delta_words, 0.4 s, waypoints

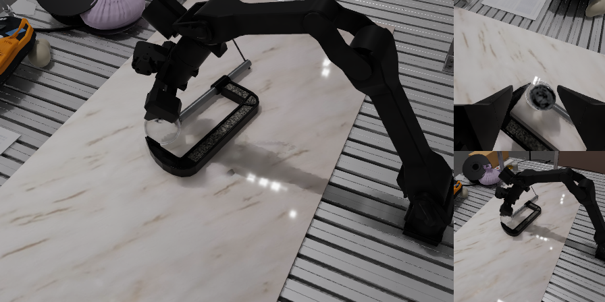R -171 618 687, -59 81 4, 7 0 100, 73. Camera 737, -3 74 67, 100 4 0

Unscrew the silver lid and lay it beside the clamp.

R right 13 up 4 away 9 tipaway 4 cw 24 tipleft 12 close 2
